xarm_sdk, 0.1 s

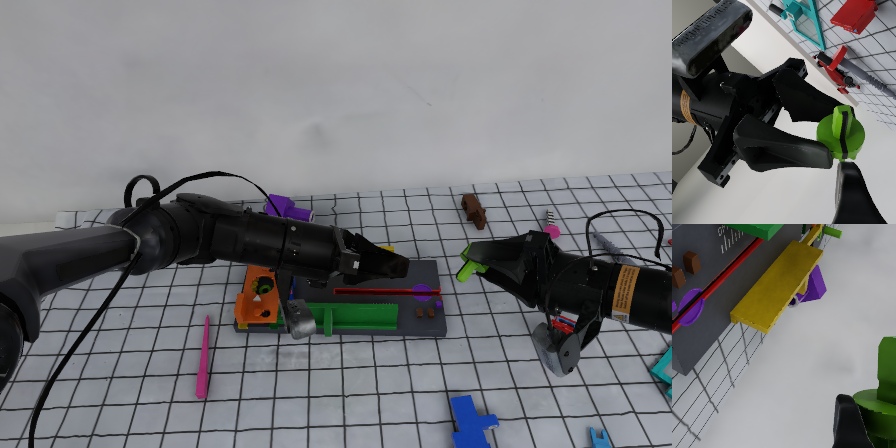R 332 -126 181, 58 74 -34, -5 45 89, 35. L 323 -13 192, 1 -94 -33, 73 23 -64, 33. Camera 24 39 577, 69 2 -72, -1 -100 -4
right.set_servo_cartesian([332.0, -125.9, 180.7, 110.8, 17.0, 148.2])
right.set_gripper_position(293)
left.set_servo_cartesian([323.1, -13.4, 191.8, -116.9, 43.7, 161.3])
left.set_gripper_position(282)

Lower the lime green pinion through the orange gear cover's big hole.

right.set_servo_cartesian([332.0, -125.9, 180.7, 110.7, 17.1, 148.3])
right.set_gripper_position(0)
left.set_servo_cartesian([318.5, -23.2, 191.9, -113.7, 39.4, 162.9])
left.set_gripper_position(274)
